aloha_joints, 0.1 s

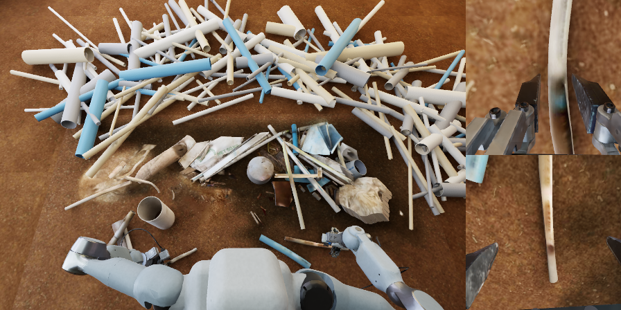R joints -130 16 54 102 -8 -13 -46, 174 -508 161, 1 0 -100, 99 -17 1, 100. L joints 11 -21 111 -84 -50 -14 9, 97 373 25, 0 -40 -92, -85 -48 21, 29. Camera 77 30 1567, 41 -1 -91, -1 -100 1
[0.193, -0.367, 1.945, -1.459, -0.871, -0.250, 0.149, 0.29, -2.270, 0.274, 0.942, 1.789, -0.138, -0.221, -0.811, 0.99]

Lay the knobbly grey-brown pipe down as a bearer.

[0.134, -0.289, 1.950, -1.522, -0.828, -0.214, 0.180, 0.34, -2.270, 0.274, 0.942, 1.789, -0.138, -0.221, -0.811, 0.99]
